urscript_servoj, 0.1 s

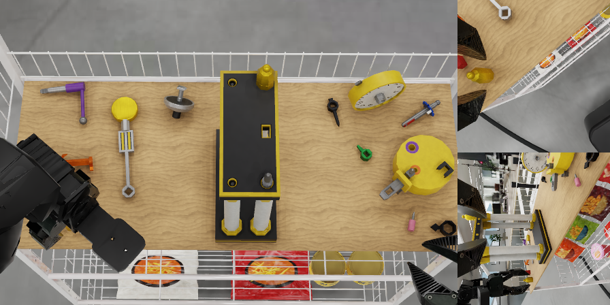R joints -45 -88 87 -120 119 15 -9, 425 -196 188, 60 72 -34, -77 64 1, 28. L joints -73 45 -100 -86 -16 8 -69, 508 256 36, 8 11 -99, -78 63 0, 41. Camera 238 30 1025, 35 0 -94, 1 -100 0
servoj([-0.7915, -1.5375, 1.5252, -2.0963, 2.0690, 0.2643, -0.1520]) # right
rq_move(179) # right
servoj([-1.2815, 0.7862, -1.7417, -1.5028, -0.2819, 0.1354, -1.2022]) # left
rq_move(144) # left

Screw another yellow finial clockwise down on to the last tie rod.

servoj([-1.2760, 0.7800, -1.7440, -1.4908, -0.2831, 0.1312, -1.1956]) # left
rq_move(145) # left
